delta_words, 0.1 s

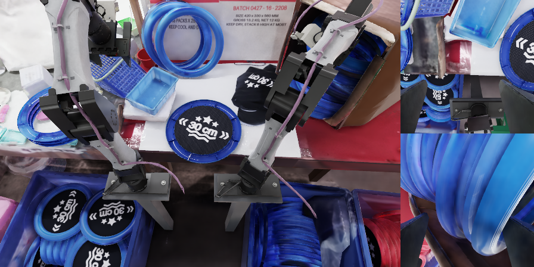R 436 524 603, 27 80 54, 59 -58 56, 87. L -272 443 544, 1 88 47, 100 1 -4, 87. Camera 762, -2 84 54, 100 3 0

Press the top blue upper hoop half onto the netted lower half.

R left 14 up 8 near 15 tipaway 0
